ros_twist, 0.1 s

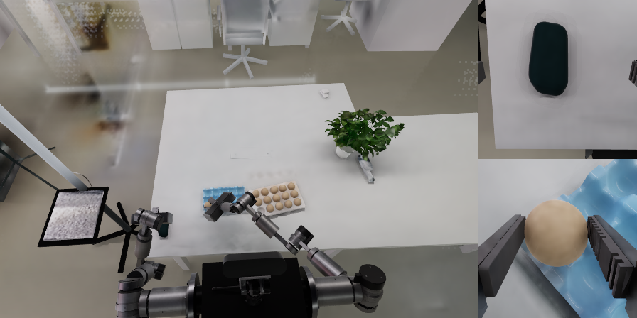R 490 171 74, 42 49 -77, 75 -66 -1, 38. L 388 400 143, 28 1 -96, -1 -100 -1, 92. Camera -96 46 1393, 55 -3 -83, -6 -100 0

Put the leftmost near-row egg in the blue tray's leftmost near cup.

right_twist: {linear: {x: 0.001, y: 0.000, z: -0.036}, angular: {x: 0.00, y: 0.00, z: 0.00}}
right_gripper: {position: 0.032}
left_twist: {linear: {x: 0.000, y: 0.000, z: 0.000}, angular: {x: 0.00, y: 0.00, z: 0.00}}
left_gripper: {position: 0.092}
